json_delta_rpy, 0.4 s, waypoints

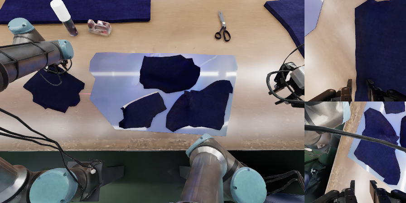R 263 -394 335, 0 0 -100, 96 28 0, 30. L 571 508 19, 0 0 -100, -83 56 0, 30. Camera 77 -2 756, 38 0 -93, -1 -100 0

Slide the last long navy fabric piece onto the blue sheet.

{"right": {"position": {"x": 0.0, "y": -0.2, "z": 0.0}}, "left": {"position": {"x": 0.1, "y": -1.0, "z": -5.3}, "grip": 0.00}}
